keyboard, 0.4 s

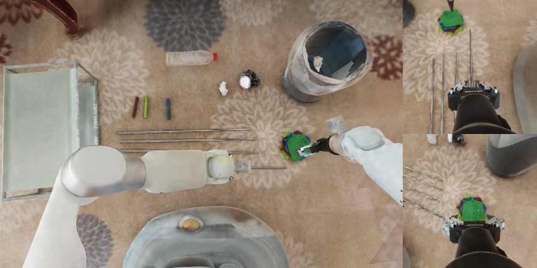R 431 986 93, -12 99 7, 92 8 39, 100. L 132 1012 9, 26 97 0, 0 0 -100, 21. Camera 1063, 1 99 14, 100 -1 0

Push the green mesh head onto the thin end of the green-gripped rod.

R> a3 f5 w2 L> d1 f6 s1 x1
